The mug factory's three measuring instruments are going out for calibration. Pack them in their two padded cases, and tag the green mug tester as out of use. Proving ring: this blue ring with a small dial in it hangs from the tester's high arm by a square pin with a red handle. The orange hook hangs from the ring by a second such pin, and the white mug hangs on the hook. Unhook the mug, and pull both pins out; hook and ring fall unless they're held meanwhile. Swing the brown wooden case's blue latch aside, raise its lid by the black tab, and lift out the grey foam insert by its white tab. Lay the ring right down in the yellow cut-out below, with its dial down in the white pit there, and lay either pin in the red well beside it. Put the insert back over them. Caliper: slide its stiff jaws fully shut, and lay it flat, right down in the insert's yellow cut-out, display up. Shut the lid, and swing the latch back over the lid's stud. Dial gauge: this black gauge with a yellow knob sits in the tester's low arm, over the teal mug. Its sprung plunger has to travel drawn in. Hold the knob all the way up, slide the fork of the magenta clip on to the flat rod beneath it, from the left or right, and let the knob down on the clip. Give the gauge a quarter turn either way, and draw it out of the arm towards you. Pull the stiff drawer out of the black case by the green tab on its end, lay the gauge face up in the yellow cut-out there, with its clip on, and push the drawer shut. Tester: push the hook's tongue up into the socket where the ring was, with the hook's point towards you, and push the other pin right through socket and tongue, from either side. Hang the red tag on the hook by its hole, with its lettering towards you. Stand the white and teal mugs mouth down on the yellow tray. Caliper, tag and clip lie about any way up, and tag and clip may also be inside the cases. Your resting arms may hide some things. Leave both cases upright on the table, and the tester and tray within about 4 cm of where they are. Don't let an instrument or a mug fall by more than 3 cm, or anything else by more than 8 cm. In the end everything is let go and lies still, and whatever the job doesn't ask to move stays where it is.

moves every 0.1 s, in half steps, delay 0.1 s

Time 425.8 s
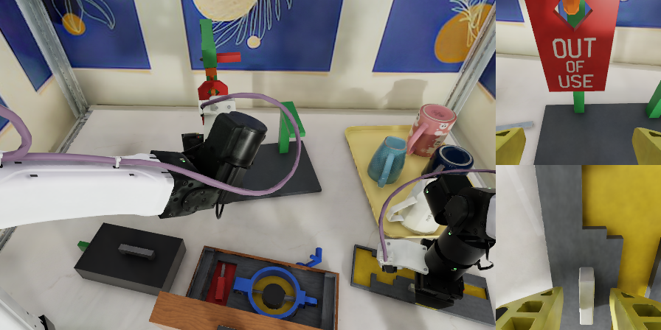C546 R579647310500600499532500595030 L485598369489530595599501512074

L495484492504496496500
L498494496
hold
hold
hold
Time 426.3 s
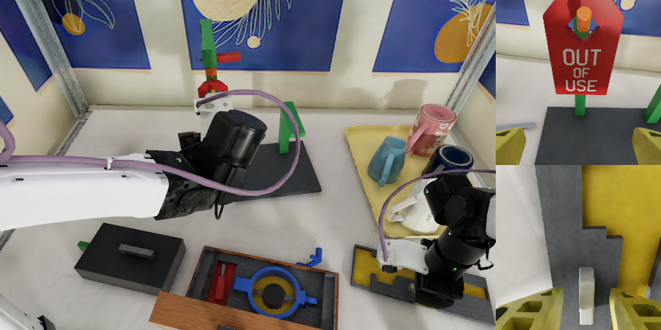C546 R579647310500600499532500595030 L484595368487528595599499514074

R500498500498500502470
R500498500498500502470
R498498500500500500489
R498498500498500500492
R498498500498500502492
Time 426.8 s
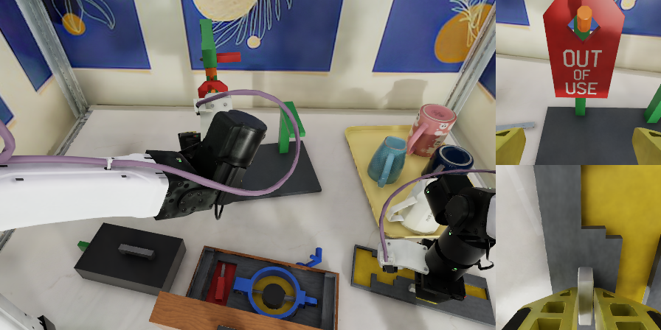C546 R579647310500600499532501595009 L484595368487528595599499514074

R498498500500500502492
hold
hold
hold
hold
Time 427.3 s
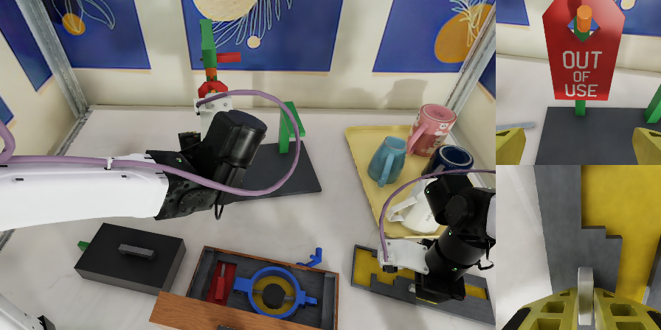C546 R579647310500600499532501595009 L484595367487528595599499514074

hold
hold
hold
hold
hold
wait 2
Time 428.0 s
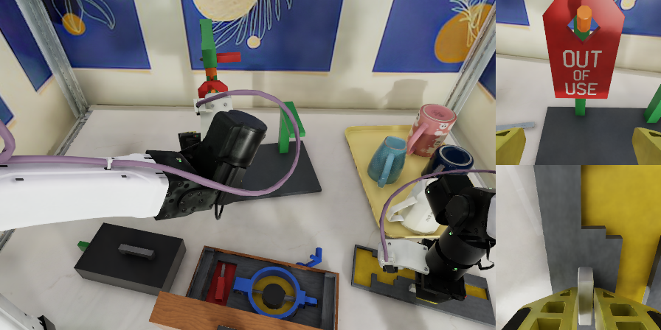C546 R579647310500600499532501595009 L484595367487528595599499514074

hold
hold
hold
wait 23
R497472490494500500492 L484506505492508507474
R497444480490500501492 L470514506483516513474
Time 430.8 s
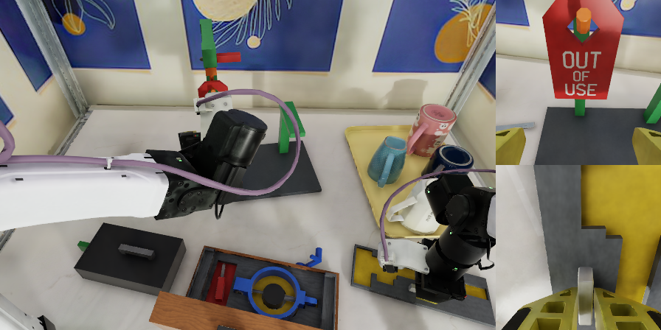C546 R579647310499600499532501595009 L484595368488528595599499513068

R498436478490500499492 L464516507481518515486
R487434493496494494492 L448518506477520520500
R470440504498488494492 L444526500476524522500
R463446515502484494492 L446538496474524524500
R451454514502486494492 L445544494472526524500
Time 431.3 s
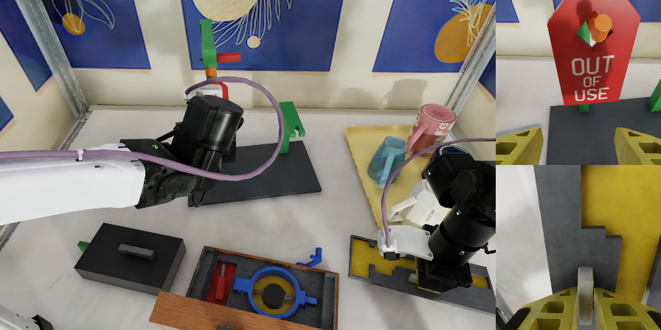C546 R574635310496600497526504596009 L479595370495536593600505503049

R440464508498488494492 L447544494470526524500
R434470505496490494492 L445544494470526524500
R430476503494494494492 L443544492470528524500
R430482503494500494492 L443544490470530522500
R430484503496502496492 L445542488469528520500
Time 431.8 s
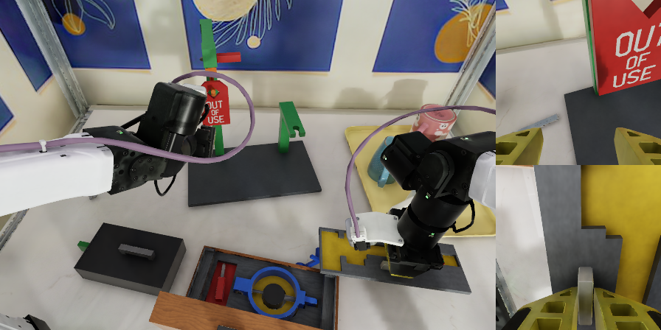C546 R559627312495600496514504599009 L470600372502550587598516489049

R428488503498506496492 L447542488469530520500
R424490503498508496492 L449540490469530520500
R424492503498510496492 L451532492473530518500
R422494504500512494492 L452524495475530516500
R420496502502514494492 L454518499475532516500
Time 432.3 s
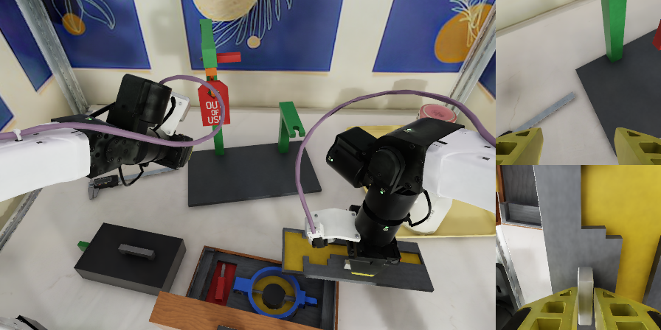C546 R542624311494600492511509599009 L458607372506566575593524472049

R420498502502514494492 L456516501475532516500
R420500502504516494492 L456526501473532516500
R420500504505516492492 L456540499469532518500
R420500504507516491492 L456546495469530518500
R418500504511514491492 L456544495469530516500
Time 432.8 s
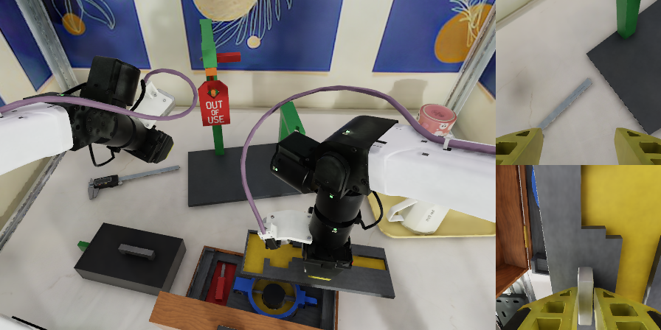C546 R522622308495599490515510598009 L447609375508577564585528455049

R420500504513514489492 L454540495469532516500
R422500504515514489492 L454538497471530514500
R430514509519516489492 L448544498467534516500
R439528512523516488492 L442550496463538519500
R461544515521512490492 L434554497459540521500
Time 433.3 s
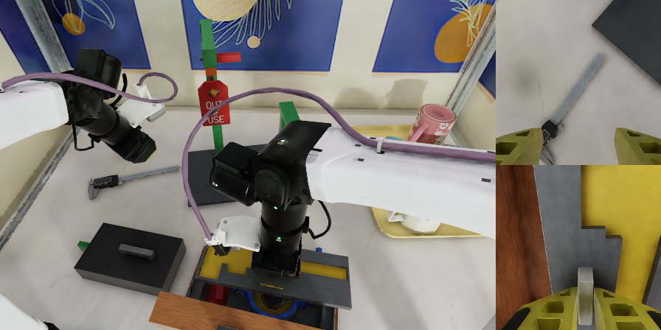C546 R507622305496600491519509598009 L438614379508585552575529440049

R470550522522508496492 L431558493457542521500
R480548526520506499492 L433560487455544519500
R489552519518504497492 L435560485453544517500
R491548515518502497492 L434560481453544515500
R491544513516502497492 L434562479451544514500
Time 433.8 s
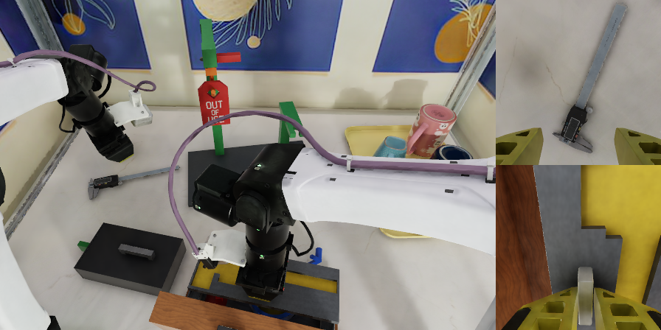C546 R504628303498600493523507597009 L425621384503595532556525421049

R491538515516502497492 L436560475451542512500
R491532515516500497492 L442558470453538511500
R493532515516500497492 L451552463459532509500
R495528516516500497492 L465548456464524507500
R495524520516500497492 L473546456470516504500
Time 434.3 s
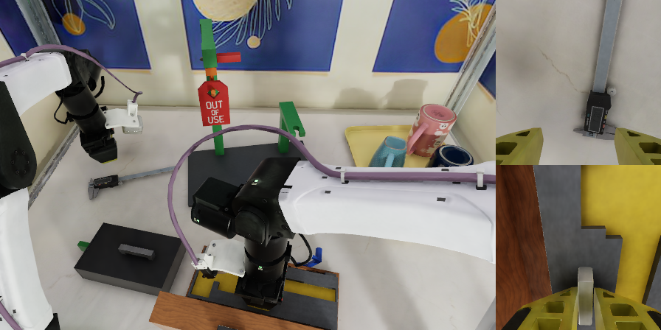C546 R504631301498600493523507597009 L415629388501599515535514407049

R496520522516500497492 L477544460474510502500
R496520522516500497492 L479542465478508502500
R495520520516500497492 L478540468478504500500
R497518518514500497492 L480540469480504499500
R497512516510500497492 L478540470480502499500
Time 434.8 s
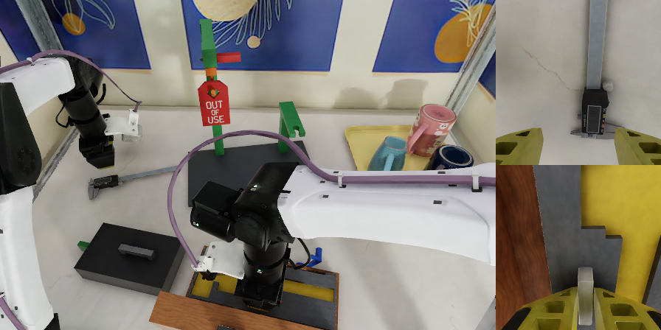C546 R503633302498600496523504597009 L414633387500600509528509405049

R499506512508500497492 L480538469482502499500
R501502508 L482534469482502501500
L484528471484500501500
L484528471484500499500
L486526471484500499500
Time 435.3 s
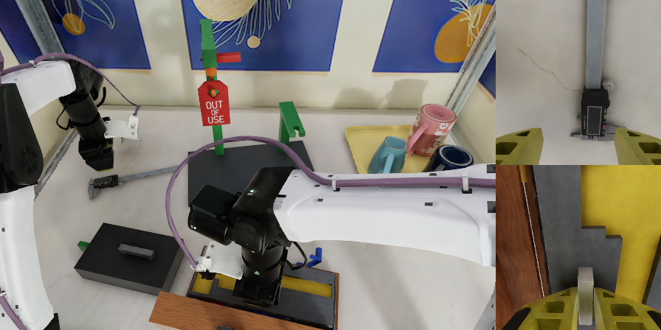C546 R503634304500600501523499597009 L413635387499600508527508404049

L486526471484500499500
L486526471484498499500
L488522473486498499500
L492514476488500499500
L499508480492500499500
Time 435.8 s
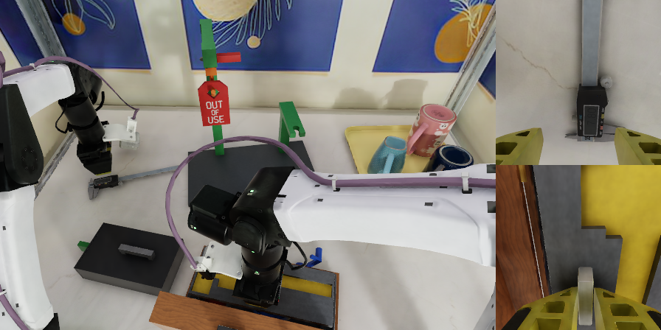C546 R503634304500600501523499597009 L411638386499600504527504404049

L503506486494500498500
L501506490
L501506492
L502504494
L502502496
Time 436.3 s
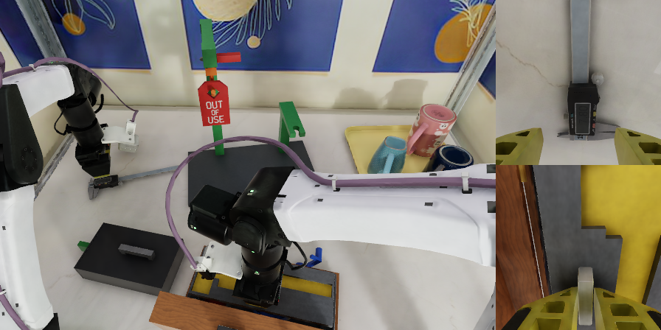C546 R503634304500600501523499597009 L411638384500600501527501404049

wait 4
R502502498
R502504498500502498492
R502506498
R502508500498502496492
R502512500
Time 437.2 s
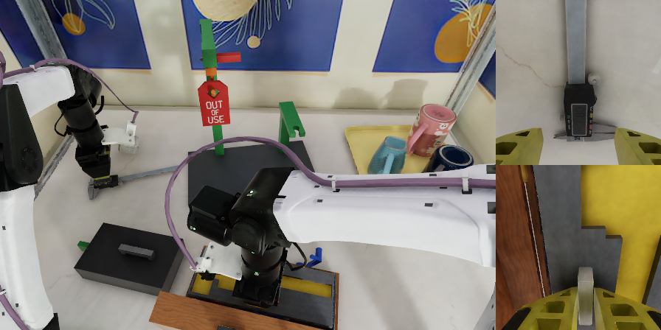C546 R503634304500600501523499597009 L411639383500600500527501404049

R504512500
R502510500
R500508502
R500510502502502500492
R500512502
R500512502
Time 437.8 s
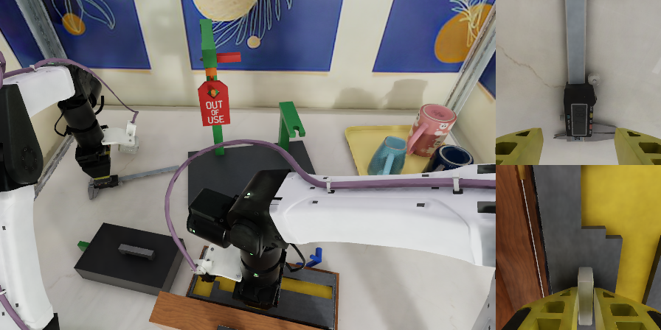C546 R503636303501600500523500597009 L411639383500600500527501404049

R498510502502500504492
R498508500
R498506500
hold
hold
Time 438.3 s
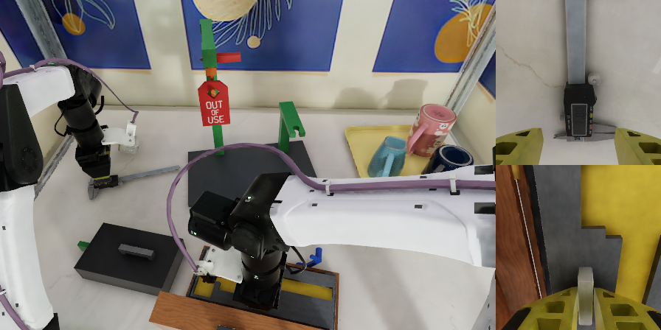C546 R503637304501600501524499597009 L411639383500600500527501404049

hold
hold
hold
hold
R500500500500500500517 L498514506
R500498500500500500517 L499528510504500502500
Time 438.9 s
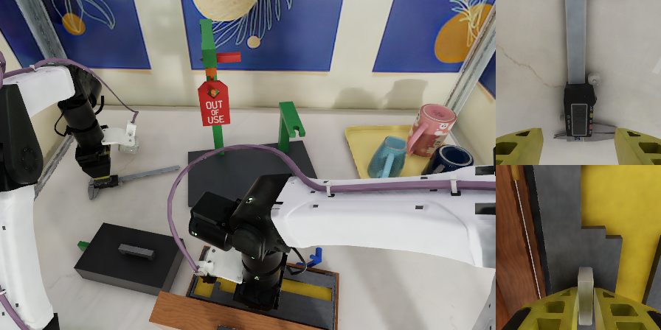C546 R503637304501600501524499597010 L411639383500600500527500404049

R500498500500500500513 L499542510
R494494502 L499550512
R498484504 L499550514504500500500
R502476506500500500500 L499552512
R505460512498498498500 L499542512
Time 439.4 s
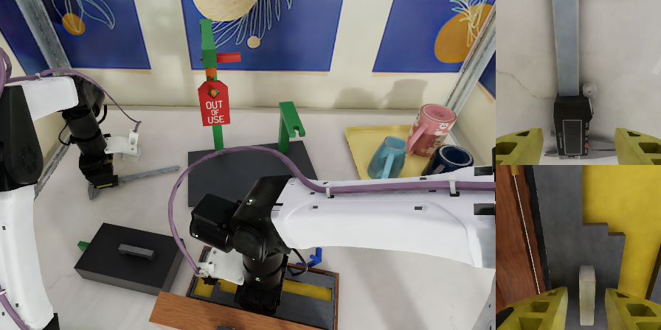C546 R504638303501600501524499597024 L411645382500600500527500404049

R507448516 L499534510
R507446518 L497524514
R509454517 L499522512
R513458517 L499522508
R507458518500502502500 L498518506
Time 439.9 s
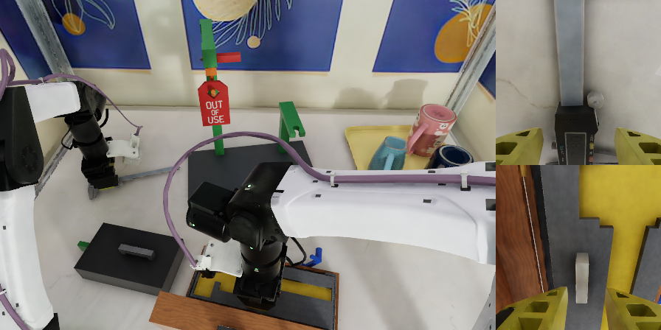C546 R504632304502600500522499598024 L411648383500600501527501404049

R505462518 L498510504
R505464518 L498504502
R503462518
R503462520502502504500
R505468516
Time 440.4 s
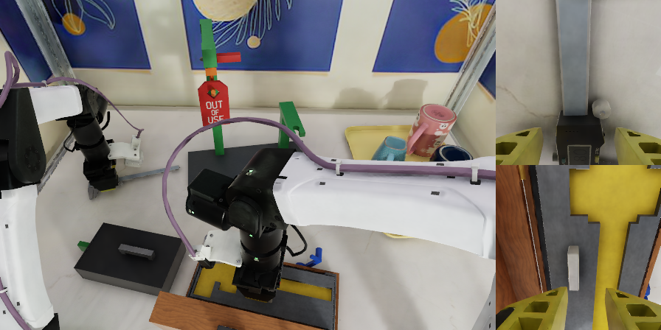C546 R503629306501600501522499598024 L411650383500600501527501404049

R507474514
R507476512
R505476512
R505476512
R503478510
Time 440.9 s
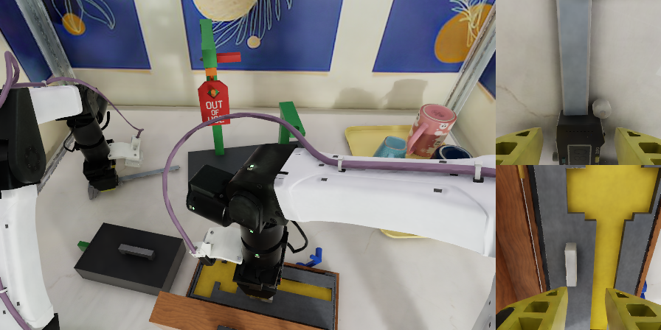C546 R504627307502600501522499598024 L410650383500600501527501404049

R502484506
R502492502
hold
hold
hold
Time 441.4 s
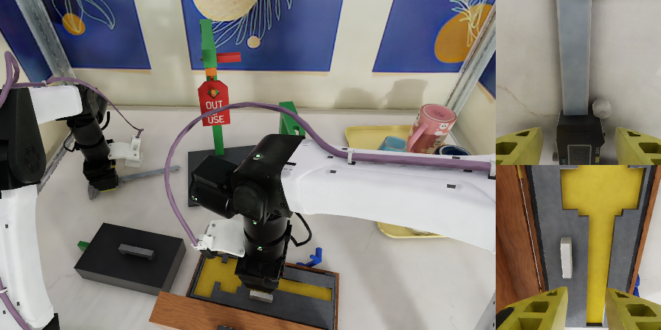C546 R504625308501600501523499597024 L410650383500600501527501404049

L500498500498500500468
L500498500498500500468
L500498500498500500484
L502498500498500500491
L502498500498500500491
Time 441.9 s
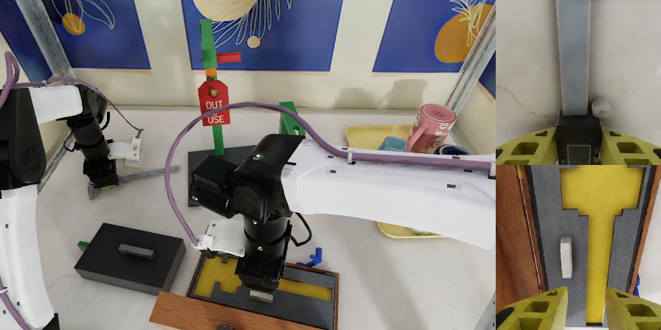C546 R504625308501600501523499597024 L410650383500600501527501404027

L502498500500500500491
hold
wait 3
R510472497498500496500 L502466494498500500490
R524444496496500494500 L503434486494502498490
R522422498498500498500 L526416474498506500490
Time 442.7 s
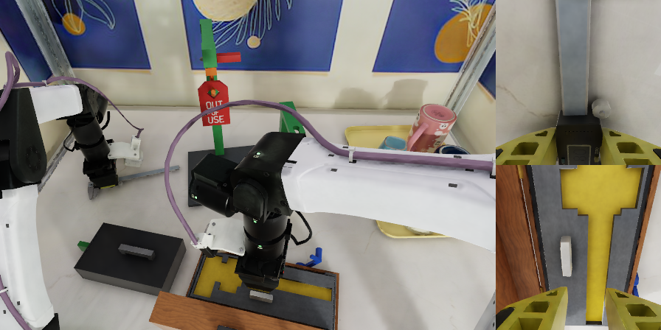C546 R504623308500600501523499597024 L411649383500600499527500404027

R522414496500500502500 L548408464504510500490
R519428479503498508500 L564424443504512500490
R517442463503496514500 L581432434504516500490
R517456453503496518500 L582444436506514500490
R510474443503494520514 L578458438506512500490
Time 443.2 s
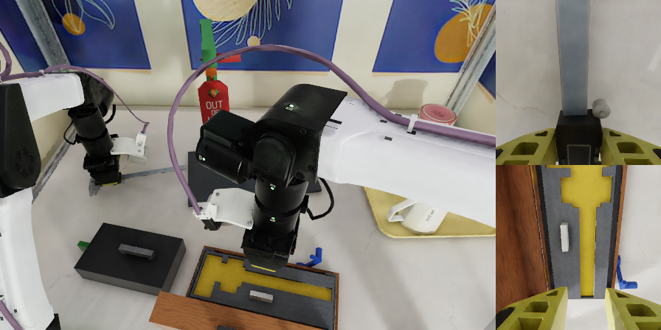C546 R506607309492600506524496597024 L419640375499600498521498402027

R499490436504494524514 L572462441506510500490
R487498437504494528507 L570462449510510499490
R478496443504496534500 L573462455512510499490
R470492448507498538500 L573462453514510499490
R468492450507498538500 L571464455514510499490
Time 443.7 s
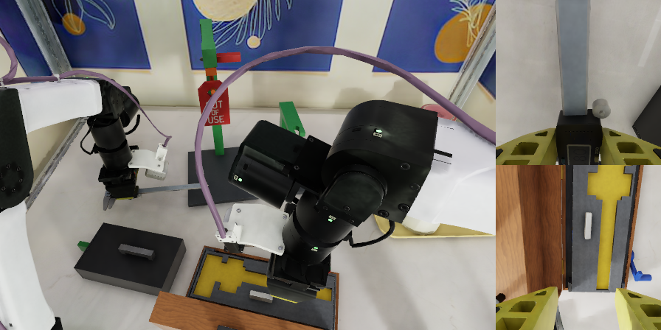C546 R510602297477597511519494598037 L434637361499600494510494401027

R466490450507498540500 L573464453514510497490
R466488452509498539500 L573466453514510497490
R465486454509500539500 L571468451512508497490
R465484454509500539500 L570470449512508497490
R467484458511502541500 L570470449512508497490
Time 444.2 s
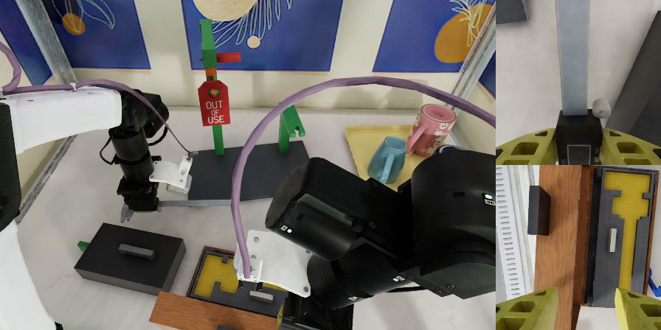C546 R509600287460591513516493598037 L447634351498600495502495400027

R467484462511502539500 L568470447510508495490
R461482467511504541500 L570470445510508495490
R452480473511506543500 L568472443510508495490
R446482476511506543500 L566472439508508495490
R449492490506508534500 L566472437506508496490
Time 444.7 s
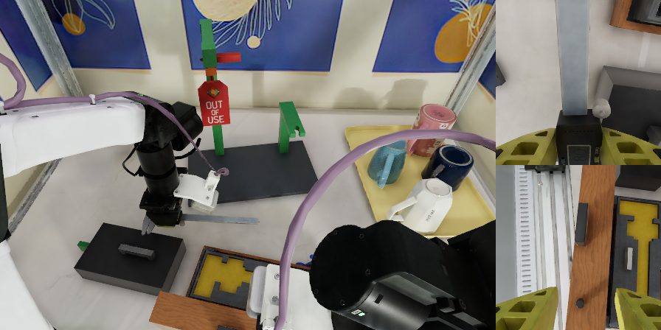C546 R508598277443580517514490598037 L462632341498600498492497400027

R454502501504508522500 L564472437506506498490
R461512509503508514500 L561472433504506498490
R466512506501506510500 L559470434504506498490
R470510504501504510500 L559466436506506496490
R474504502501504510500 L562464439506506496490
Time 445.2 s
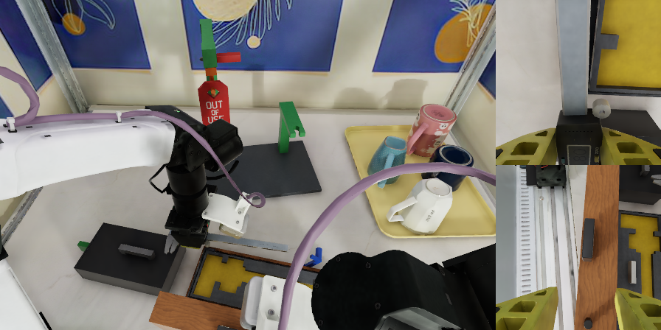C546 R504600277438576519516488598037 L475631329497600497483497402027

R476502500501504510500 L566462441508506493490
R476502502501504510500 L568460445508506493490
R478502502501504508500 L563464449506506494490
R480500501501502508500 L544472465504502496490
R482496499501502508500 L531498480504498496490
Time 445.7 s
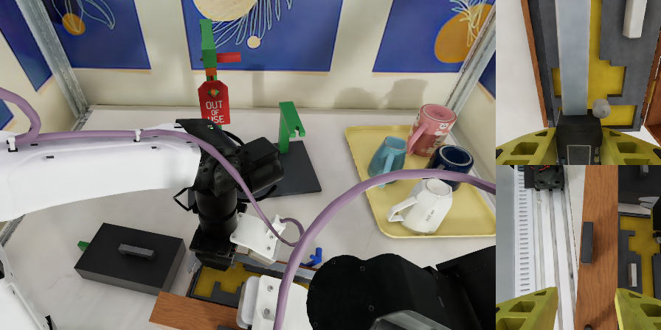C546 R503601277437575520518489598037 L489626316500600500474500403027

R488496499 L523516488
R492496497 L520518493504498496490
L518524495504500496490
L514526497504500494490
L512528497504500496490
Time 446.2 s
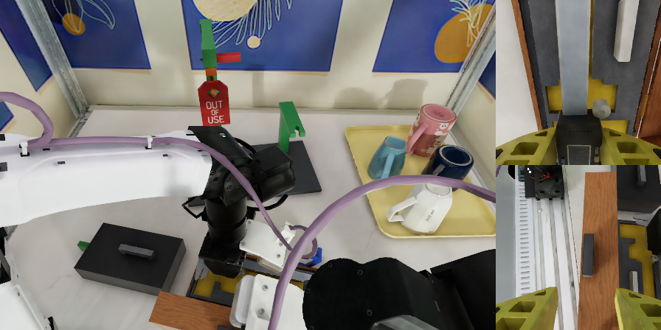C546 R501600277434573521519489598037 L491629315499600499475499403027

L512522499504500496490
L512518499504500496490
L510518497504502496490
L506522496
L504524494
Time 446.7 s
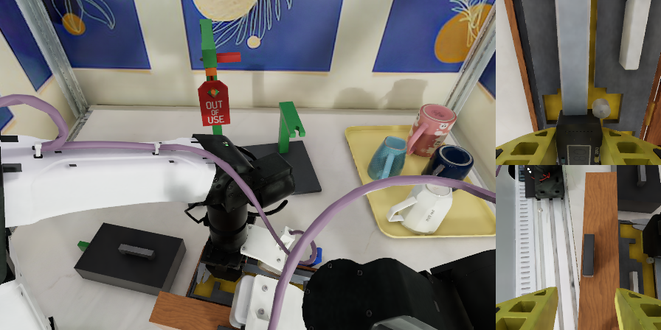C546 R501600277434573521519489598037 L491632315499600499476499403027

L506520496
L508514497
L510508497
L510506497
L508506497
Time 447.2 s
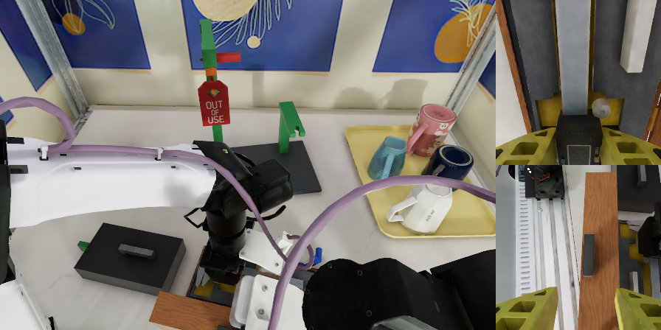C546 R501600277434573521519489598037 L490635315498600499476499403027

L508504497
L508504495
L506502498
L506500500
L504496502
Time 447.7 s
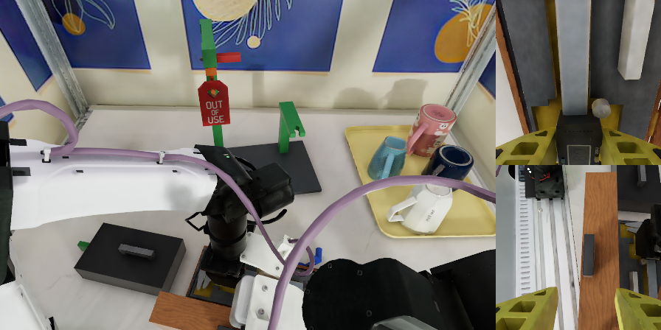C546 R501600277434573521519489598037 L491636314499600500475500403027

L502496502
L500496500
L500496498
L500494500
L500494500
L500494500
L500494500
L500494500
L500494500
L500494500
L500496500
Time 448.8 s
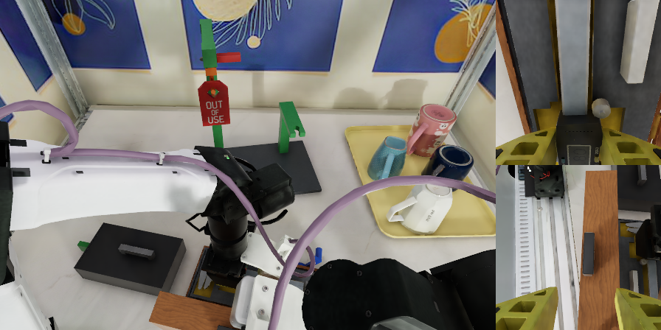C546 R501600277435573521519489598037 L491636315500600501475501403027

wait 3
L500502500
L500506500498498500490
L498508498
L498512498
L498512498
L500510500
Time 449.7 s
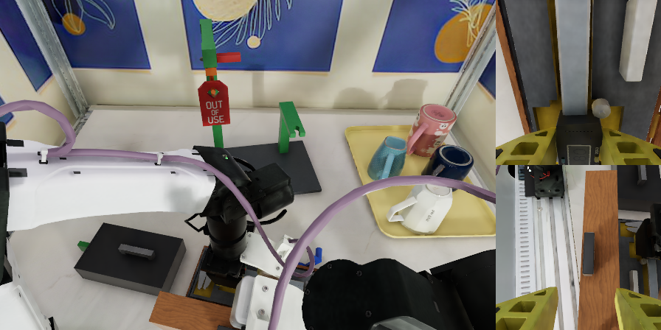C546 R501600277435573521519489598037 L491636314500600501475500403027

L502508500
L502506502
L502506502
L502504502
hold
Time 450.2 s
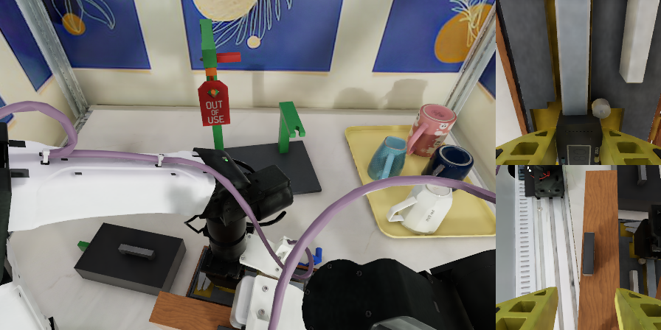C546 R501600277435573521519489598037 L491637314500600501475501403027

hold
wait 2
L500506500
L500508498
L500512498
L500514498
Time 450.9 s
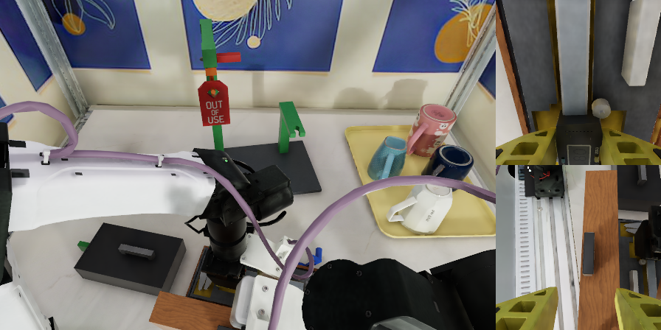C546 R501600277435573521519489598037 L491637314500600501475501403027

L500514500498498502490
L500514500
L500512500
L500512498
L500512498
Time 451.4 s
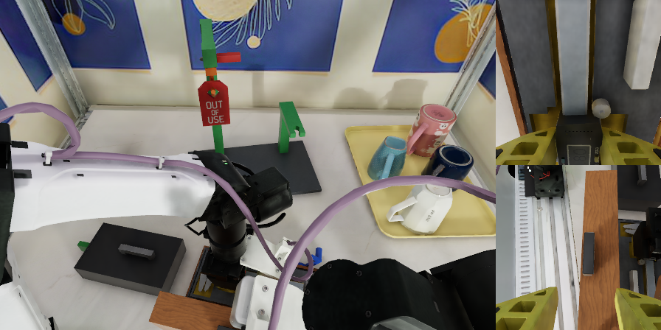C546 R501600277435573521519489598037 L491638314501600501476501403027

L500512498
L498510498
L498510498
L498506498
hold
hold
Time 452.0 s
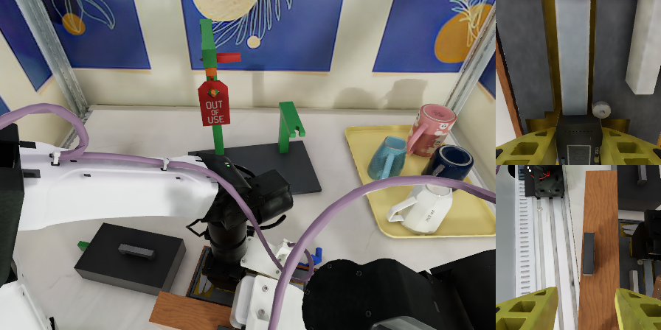C546 R501600277435573521519489598037 L491639314500600500476500403027

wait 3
L502502500
L500502500500502502514
L500502500500502502510
L500502500500500502506
hold
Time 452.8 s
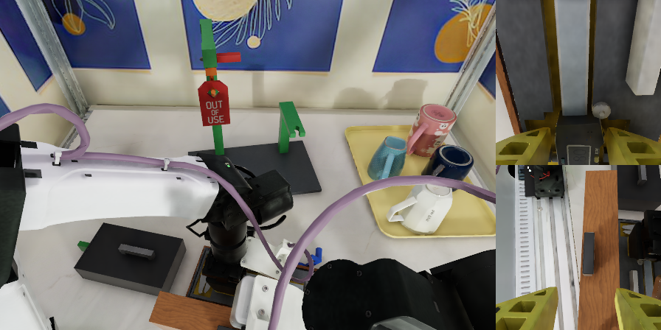C546 R501600277435573521519489598037 L491639314499600500476500403037

L496486498498500502500
L494472496498500504500
L490444505498496500500
L491418515500490498500
L491422513502490496500
L470422524503476492500
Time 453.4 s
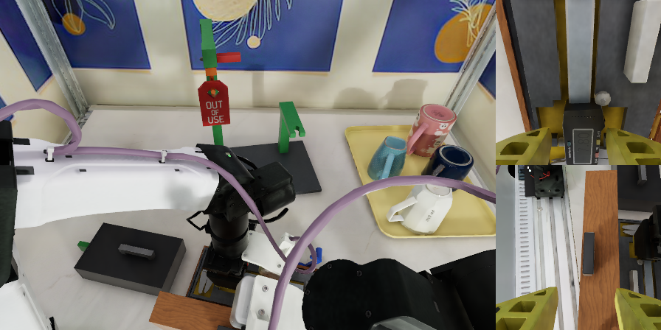C546 R501600277435573521519489598037 L492635316499600500478500403037

L448426534503464490500
L435420545505454486500
L433420545507450483500
L434426535507450481500
L434430527505450482500
